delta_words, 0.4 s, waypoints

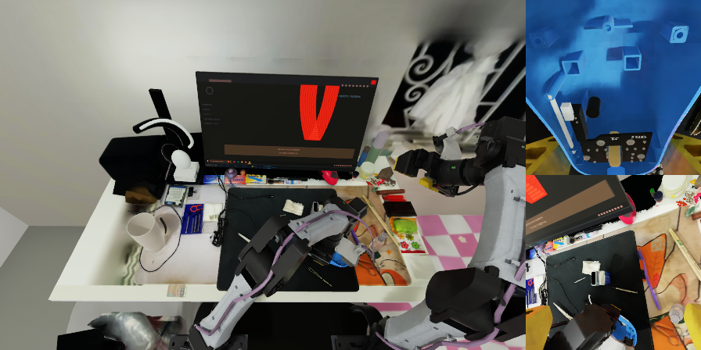R 384 480 404, -32 75 58, 88 46 -11, 90. L 206 773 324, 2 100 2, -52 3 -85, 57. Camera 812, 0 77 64, 100 -1 0

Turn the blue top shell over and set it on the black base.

R left 84 down 33 away 3 tipnear 7 ccw 3 tipleft 17 close 1 L left 65 up 78 away 52 tipaway 18 cw 2 tipright 25 close 4
